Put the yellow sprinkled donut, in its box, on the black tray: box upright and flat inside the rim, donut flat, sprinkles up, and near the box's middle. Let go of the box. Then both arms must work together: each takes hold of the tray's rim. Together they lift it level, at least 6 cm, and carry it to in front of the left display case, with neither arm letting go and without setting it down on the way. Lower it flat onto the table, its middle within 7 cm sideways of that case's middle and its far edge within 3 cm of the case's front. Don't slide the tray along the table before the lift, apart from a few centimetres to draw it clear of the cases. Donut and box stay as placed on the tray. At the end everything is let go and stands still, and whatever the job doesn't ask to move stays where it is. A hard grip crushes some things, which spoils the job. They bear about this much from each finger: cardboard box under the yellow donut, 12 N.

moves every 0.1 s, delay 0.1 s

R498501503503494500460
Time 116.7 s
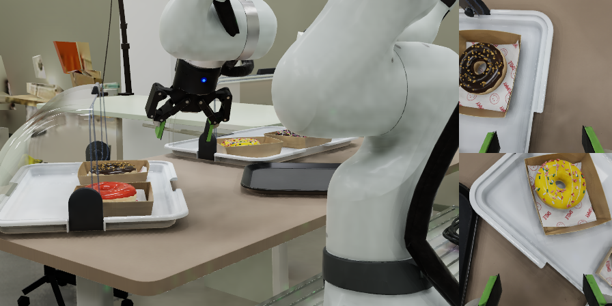C509 R547550651452587515496481598087e671435619 L479551571477588542594509532088e543435461

R496503506506488501460
R494504508506485501460
R495505508507483501460
R494503508507483501460
R494503508507484502460
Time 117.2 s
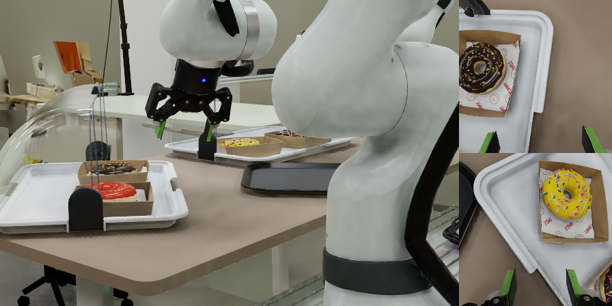C509 R545552655448584511469469590048e668435625 L479551571477588542594509532088e543435461

R493504508507483502468
R494504508507483501477
R494504509507483501486
R494503509507483501500
R494503508507484501500
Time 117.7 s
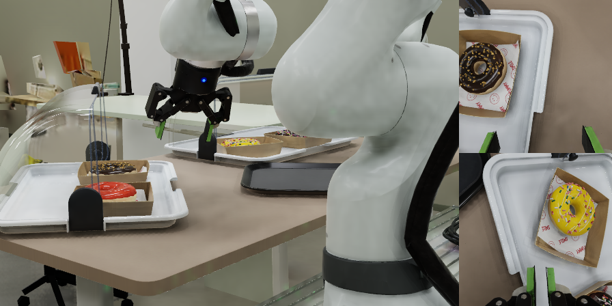C509 R542554659443582506443456570015e665436634 L479551571477588542594509532088e543435461

R494503508507484501500
R494503508507483502500
R495504508507483502500
R495503508507483501500
R494503508507483501500
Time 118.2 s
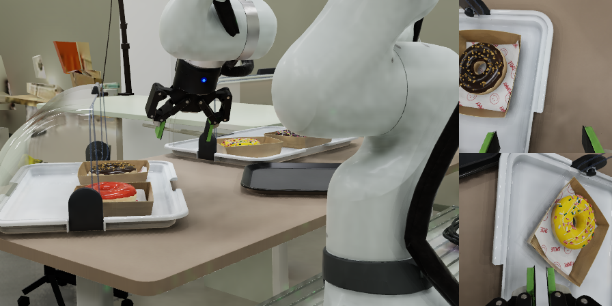C509 R539556663441581500427447544015e665439645 L479551571477588542594509532088e543435461

R494504507507483501500
R495505508507483501500
R495504508507483501500
R493503508506484501500
R496502504503491500500
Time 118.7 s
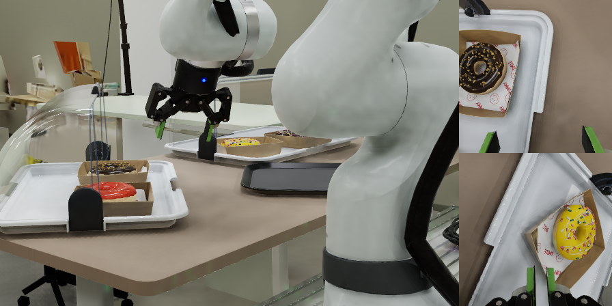C509 R536558667441580491419442508015e665443656 L479551571477588542594509532088e543435461

R497502503503492500500
R497502503506489500500
R496503506504489501500
R496503506504489501500
R496503505505489501500
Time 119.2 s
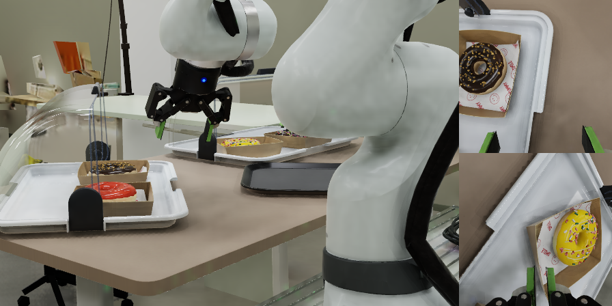C509 R535559669443581487420441488015e666447662 L479551571477588542594509532088e543435461

R496502504504491500500
R497501502501495500500
hold
hold
hold
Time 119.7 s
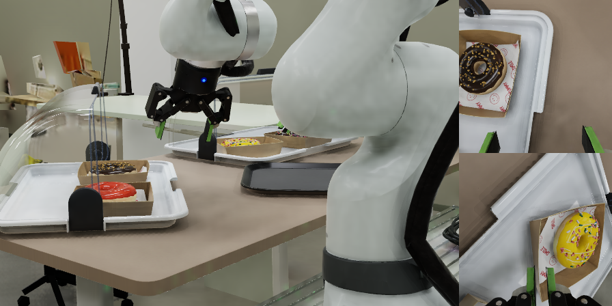C509 R534560671444581485421442480015e665449666 L479551571477588542594509532088e543435461

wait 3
R496508497500501500500
R493515496
R493512497501502500500
R494508501
R495509501
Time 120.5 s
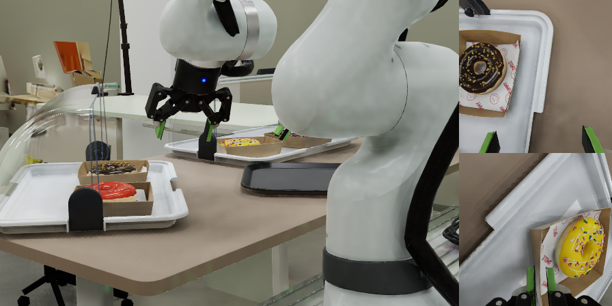C509 R532564669444581487421442481015e661450666 L479551571477588542594509532088e543435461

R494510499
R495508499
R496506501
R495507500
R495506500
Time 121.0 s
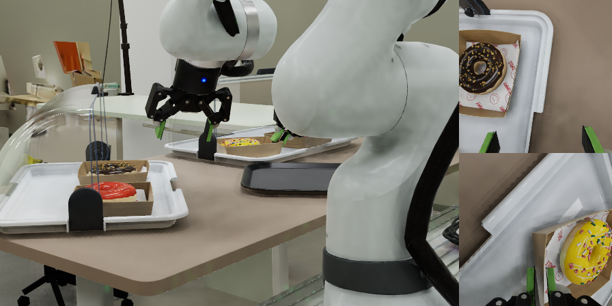C509 R530568669444582487421442481015e656451666 L479551571477588542594509532088e543435461

R496506500
R497505500
R498503500
R498501501
hold
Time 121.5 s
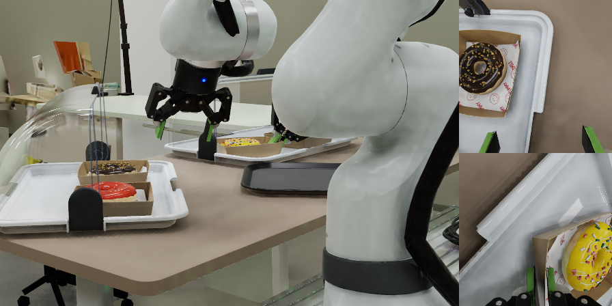C509 R528570668443581487421442481015e654452667 L479551571477588542594509532088e543435461

hold
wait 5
R500500500500500500492
R500500500500500500492
R500500500500500500494
hold
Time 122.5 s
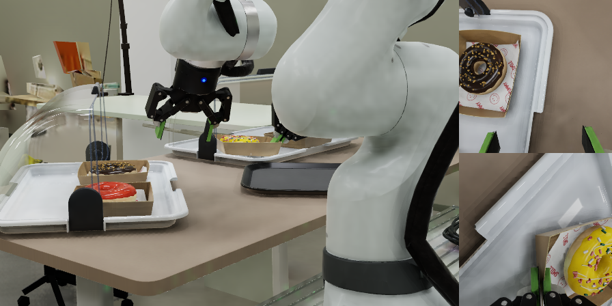C509 R528570668443581487421442481007e654452667 L479551571477588542594509532088e543435461

hold
hold
R501493500
R501485500
R504478501
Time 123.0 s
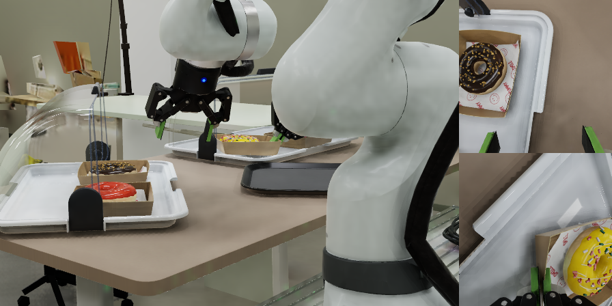C509 R528569668443581487421442481007e655452667 L479551571477588542594509532088e543435461

R507477501500500498500
R509476500
R509475501500500498500
R507486500
R503497499
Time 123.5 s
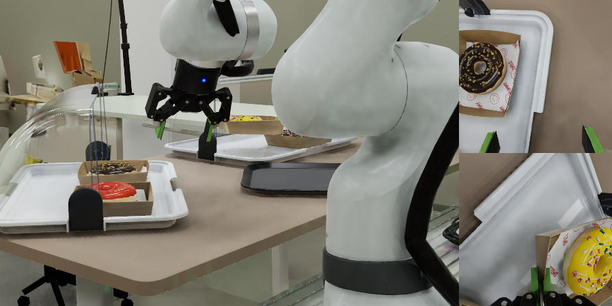C509 R531557670445582487420443481007e663448663 L479551571477588542594509532088e543435461

R500502498
hold
hold
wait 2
R506499487500504500500
R511499474500507499500
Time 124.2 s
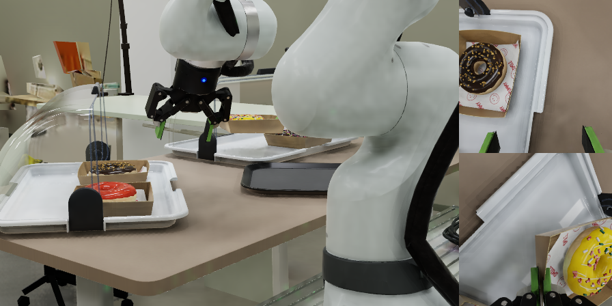C509 R532556668445582487419443483007e664446660 L479551571477588542594509532088e543435461

R515501466501509499500
R514500468501509500500
R513499472501508500500
R514500472500509499500
R513499470500509500500
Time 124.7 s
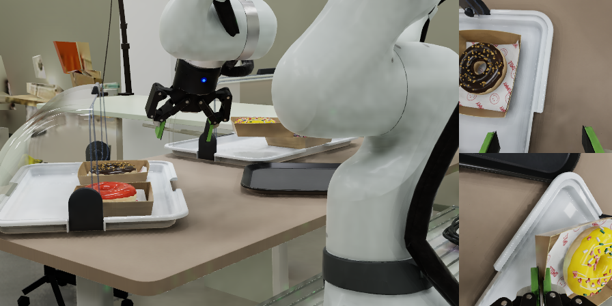C509 R538557652445583496417444494007e664439645 L479551571477588542594509532088e543435461

R514500469500508500500
R515500469500509500500
R514498469501509499500
R515499465501510499500e509495456
R518503459501512499500e511497450
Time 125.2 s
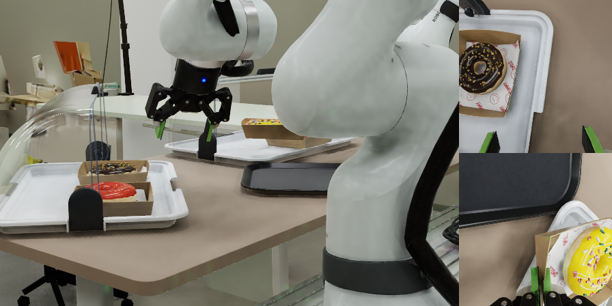C509 R543556639445583503417444506007e666436629 L479551571477588542594509532088e543435461

R521504455501513499500e514499445
R524505452501514499500e519501442
R527509450501515498500e522503440
R527511450502516498500e523506441
R526511453502515498500e524508447
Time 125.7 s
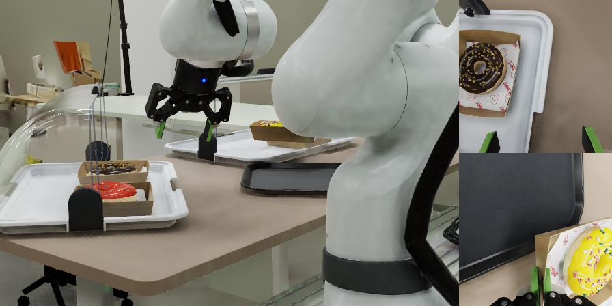C509 R550556620446584510419445520007e673436612 L479551571477588542594509532088e543435461

R523510458502514499500e524509455
R518507465502511500500
R512504472501509500500
R512505471501509499500
R512503469501509500500
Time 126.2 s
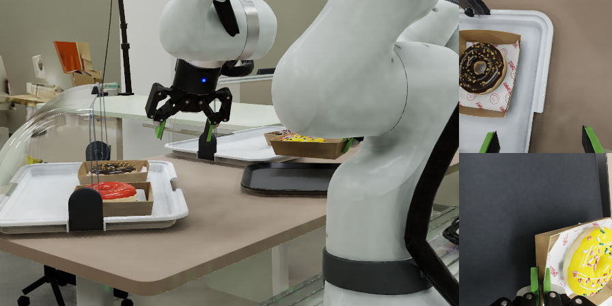C509 R560561600451584522424446536007e682439595 L479551571477588542594509532088e543435461

R512503470501509500500
R512504472500508500500
R510504474500508500500
R509503478501506500500
R505501489501504500500
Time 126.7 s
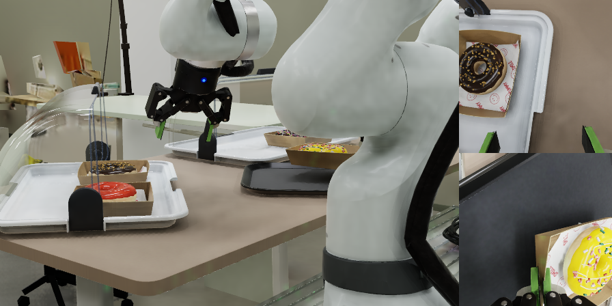C509 R566563586454585528429447546007e687442590 L479551571477588542594509532088e543435461

R502504493500503500500e497500499
R502507494500503500500e494499498
R503507491
R501506496
R500506500
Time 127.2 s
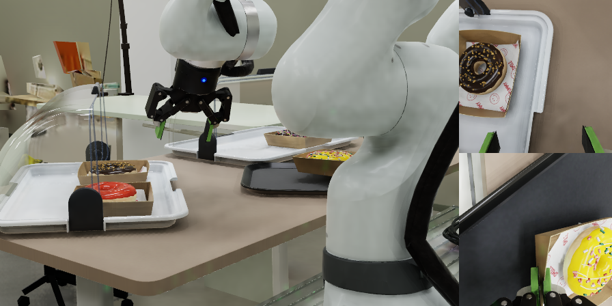C509 R568566582456585530431447549007e686443588 L479551571477588542594509532088e543435461

R498507501
R499507500
R499505500
R499504500
R499504500
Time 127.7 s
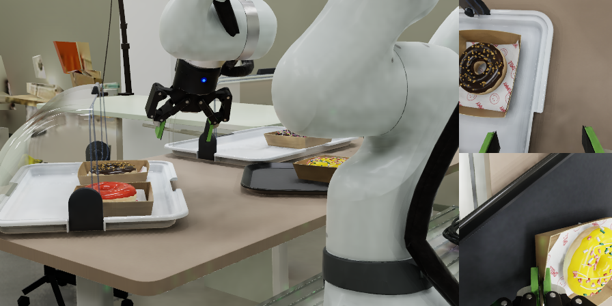C509 R568569582456585530431447549007e684443586 L479551571477588542594509532088e543435461

R499503500
hold
hold
hold
R499500501501500500520 L509500496501496498460
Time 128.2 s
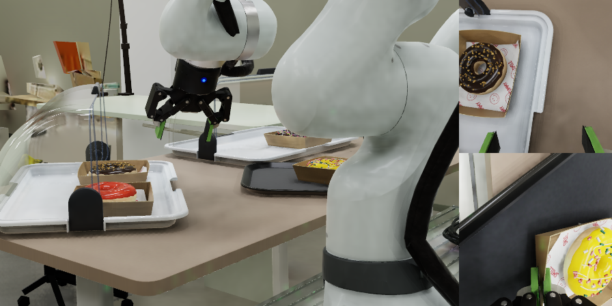C509 R568570582456584530431446549007e684443586 L479551571477588542594509532088e544436460

R500500500501500500520 L518500492501491496460
R505488497500501500517 L528499487501487494460
R510475493500501500508 L531499484501485493460
R511467495499502498500 L532499484502485493461
R509468501497505497500 L533500484502485493469
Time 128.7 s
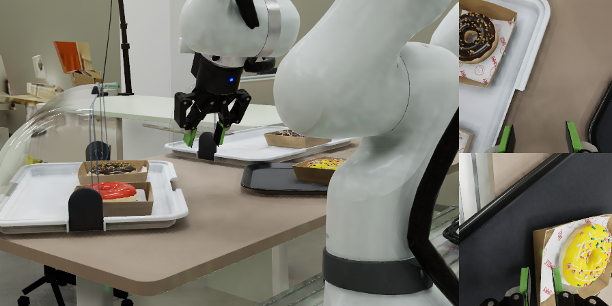C509 R570564580456585531432447550027e688442589 L491551566478589539586498552053e551436454

R503482504497503498500 L519499490501491496478
R493493512495506496500 L519499490500491496488
R486499521492512494500 L525501488501486494500
R486498516493508494500 L523500490501491496500
R487498513493507495500 L522498490502491496500
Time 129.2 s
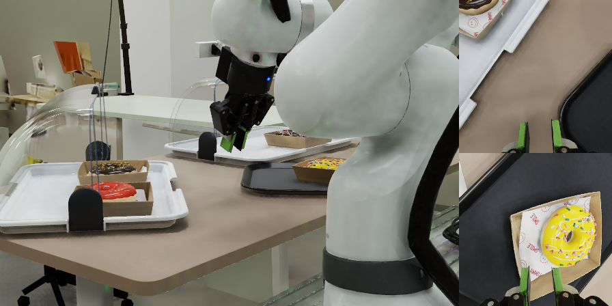C509 R567557586467590528436457564027e688440596 L504552560479591537572489569028e560438445

R490498518492511494500 L524501489502486493500
R489497516494508495500 L522500492501491496500
R485498514493508495500 L522499491501491496500
R487499517492511494500 L526501491501486493500
R481497527490513492500 L537501491501485492500
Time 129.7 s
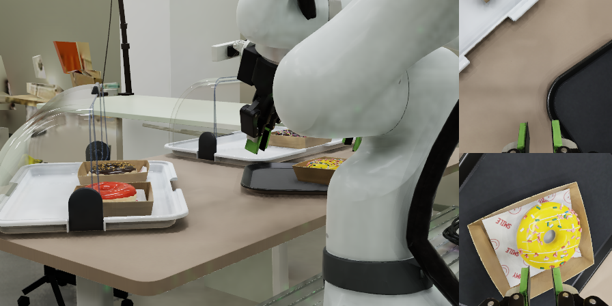C509 R561556596481596519448473581027e675437603 L517552555481592534551480583028e568442435

R478498525489513492500 L536499491502484493500
R481498522489513492500 L533501493502484493500
R482497522489513492500 L534502495502484493500
R480500524489513492500 L535502497502484492500
R480502523490513493500 L534501499502484492500
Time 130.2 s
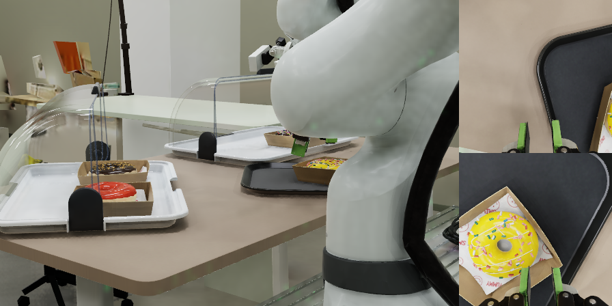C509 R550556610498600502470498595027e658437614 L535553552484593532520471594028e573448427

R481505522490513493500 L535501502502484493500e513509494
R481507523489513492500 L535502503501484493500e514508496
R480510523489513492500 L534502504501485493500
R479512523490513493500 L532502506502485493500
R488507511494508496500 L520502504501491496500
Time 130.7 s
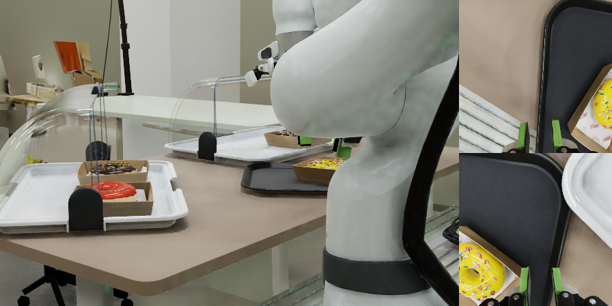C509 R540562624509598481497519598027e642442628 L553553554488594531487467594028e578450425

R491505509495506496500 L521503504501491495500
R490505510494508496500 L528502506502485493500
R490505511495505497500 L538504507502484493500
R496503504 L536505507501484493500
R501496494 L518504505500492495500
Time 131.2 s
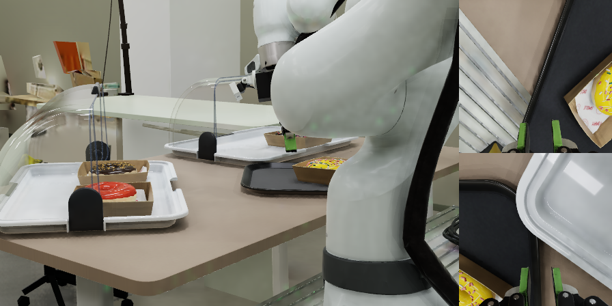C509 R535565629512595473507526596027e634446637 L568555556491594531460467586028e581451426

R502496496 L519506505501492496500
L526508506502486494500e511504506
L524507504501491496500e511505504
L516507505501493496500
L514508504501491495500
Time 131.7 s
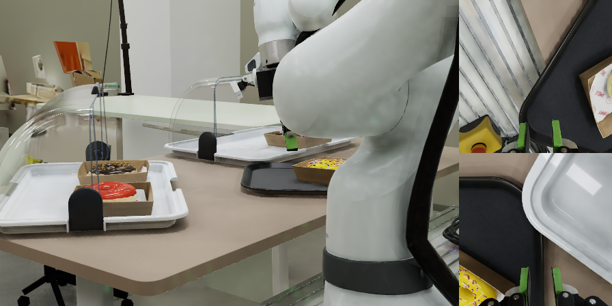C509 R536564628512596474507526596027e635446636 L578558559493595532444470577028e584452429

L521510503501492496500
L515507504501494498500
L510506504501495498500
L509506503501496498500
L508505502500497498500
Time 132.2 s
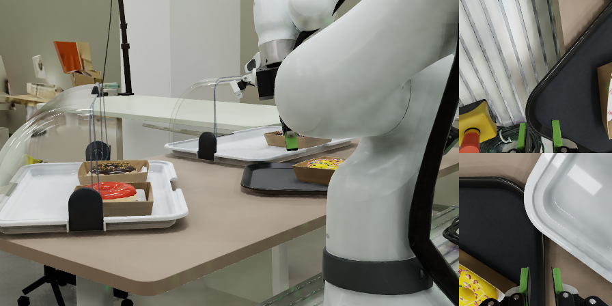C509 R536564628512596473507526596027e635446636 L585562560494594532435472570028e586452432

L507504502500497498500
L507504502500497498500
L507504502501497499500
L507504502501497499500
L504502501
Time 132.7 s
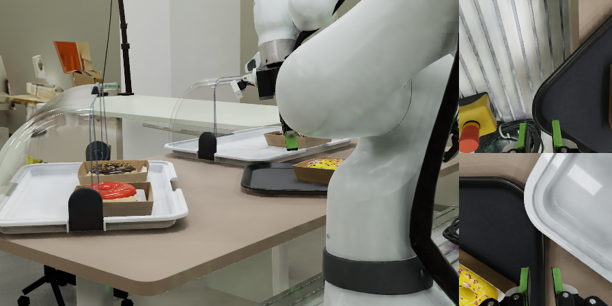C509 R536564628512596473507526596027e635446636 L589564561495594533429473566028e587452434

hold
hold
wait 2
R500503500 L500502499
R500506499 L499505498
R500507499 L498506497500499500500
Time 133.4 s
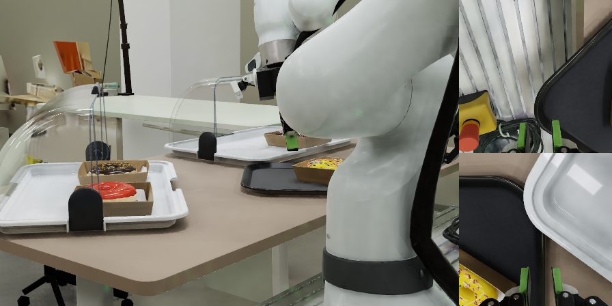C509 R536564628512596473507526596027e635446636 L589564560495594533429474565028e588452434

R499507498 L499506500
R500507499 L500506502
R499507499 L501506503
R499508499 L500507503
R499507499 L501507503
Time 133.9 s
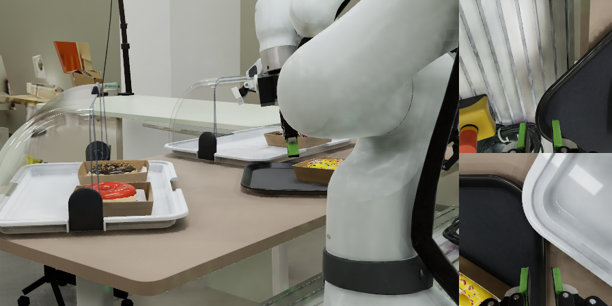C509 R537568627512596473507526596027e634447636 L589567561495594533429474565028e588451437

R500507499 L500507502
R500506499 L501506502
R499506499 L500506502
R499505499 L500505503
R499505500 L500505503
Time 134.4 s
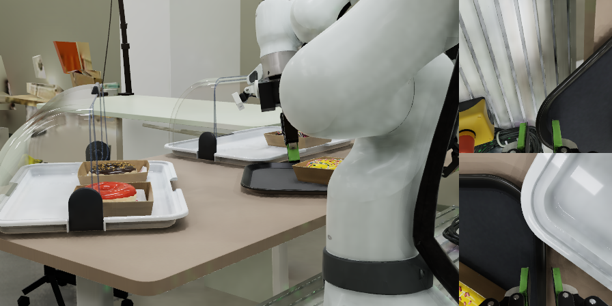C509 R537571626512596473507526596027e633447637 L588571562495594533428474565028e588450441

R500504500 L501505502
R499504499 L501505501
R499504499 L501504502
R499503500 L501502501
R499503501
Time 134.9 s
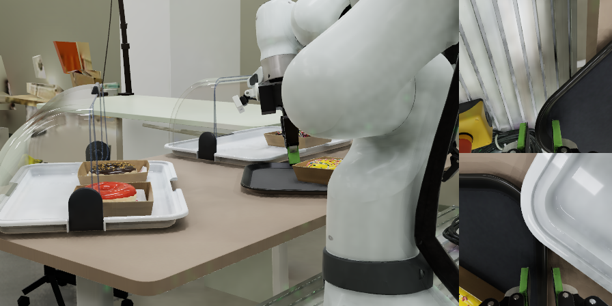C509 R537572625512596473507526596027e632448637 L588572562495594533428474565028e588450443

R499502500
R499503500
R499503500
R499503500
R499502500
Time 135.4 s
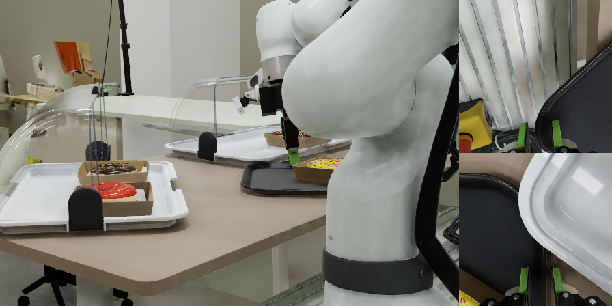C509 R537573625512596473507526596027e632448637 L588572562495594533429474565028e588450444

R499502500
R499502500
R499503500
R499502499
R499502500
R499502500
R499502499
R499502499
R499502500
R499502500
R499502500
R499502500500500500473 L500501501500500500473
R499501500500500500473 L500501501500500500473
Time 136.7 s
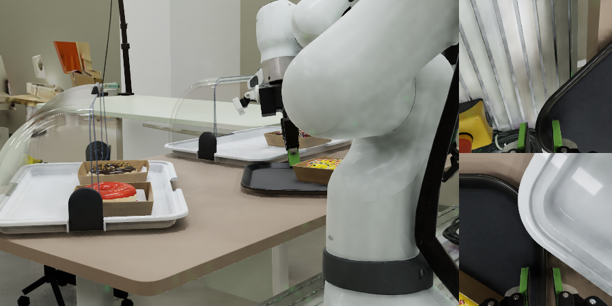C509 R537573625512596474507526596024e632448637 L589572562495594533429474565025e588450444

R499501499500500500476 L499501501500500500476
R500500499500500500485 L500500501500500499485
R501500499500500500487 L500500500500500499489
R501500499500500500487 L500500500500500499489
R501500499500500500487 L500500500500500500489
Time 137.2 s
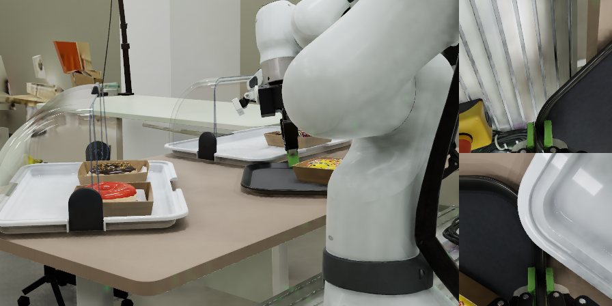C509 R537573625512596474507526596012e632448637 L588573562495594533429474565012e588450443

R504500494 L503500495
R507499488 L506499490
R509498487 L506498488
R507496490 L503496491
R503492496 L499492497
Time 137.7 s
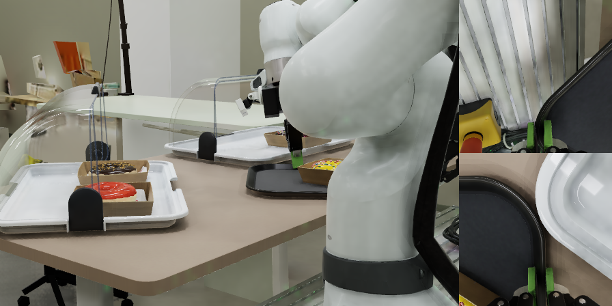C509 R539573621512596474507526596012e634447635 L591572558496594533429474565011e587451439

R502488499 L498489500
R502481500 L498483501
R501475500 L498478501
R501469499 L498470500
R502466499 L497467499
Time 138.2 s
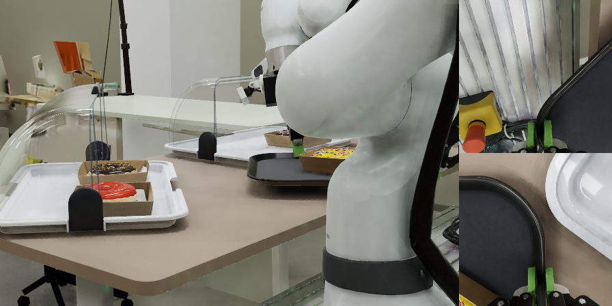C509 R539564621512596474507525597012e637444633 L591563559496594533429474565011e587453432

R502469499 L498470499
R502473500 L498475500
R501486500 L497487500
R501494499 L497495500
R502499499 L497500500
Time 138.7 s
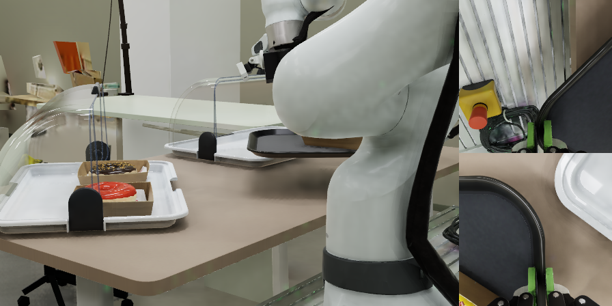C509 R539554621512596474507525596012e641442630 L591553559496594533429474565011e586455425

R502498499 L498499500
R502497500 L498499500
R502497500 L498499500
R502497500 L498499500
R502498499 L498499500
L498500500
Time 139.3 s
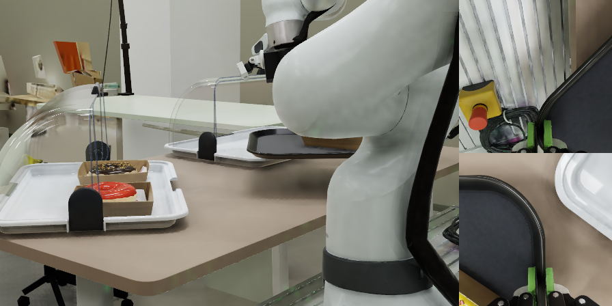C509 R539554621512596474507526596012e642442630 L591553558495594533429474565011e586455424

L498500501
L498499501
R502499502499503500490 L492499498500503500490
R503499504499506500490 L486498495499506501490
R503498507499510501490 L479497492500509501490
R504498507500511501490 L476497491500511501490
R505497508499514501490 L470496490500513500490
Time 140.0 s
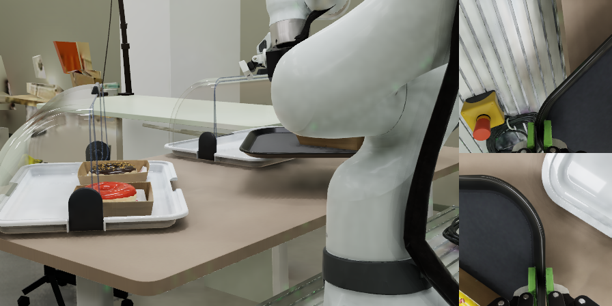C509 R540553624508596471519527594012e644441628 L584553555498595532438474574011e582454422

R506497508499515501490 L467495490500515500490
R504498504500509501490 L478496494500510500490
R504498502500508501490 L479497495500509500490
R504498503500512500490 L473496495500513501490
R503497504500511501490 L474495497501511500490
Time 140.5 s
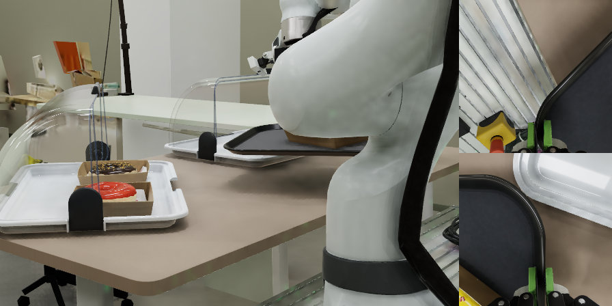C509 R543552628501595470537528589011e649439625 L571552551504595531454474585011e576452419

R504497500500510501490 L477496496501510500490e496500496
R505498499499512501490 L472496495501513502490e498501497
R503498499500511502490 L473496496501511501490
R503498497500510501490 L475496496500510500490
R503499494500512500490 L472497494500512500490
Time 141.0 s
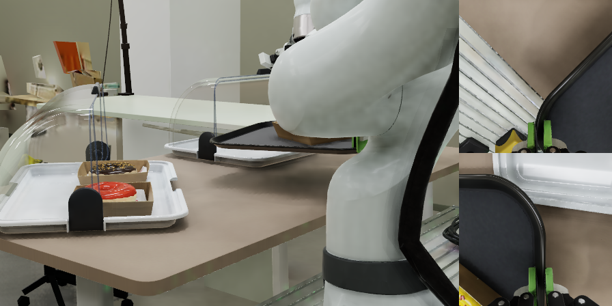C509 R545551629493595470555528579011e655437621 L557551548509595530472474592011e573452418

R501499494500511501490 L472496495500512499490
R501499491500510501490 L474497494501511499490
R502500489500511500490 L472498493501512500490
R500499489501511500490 L472499493500512500490
R500499486501511501490 L473499493500512500490e500494511
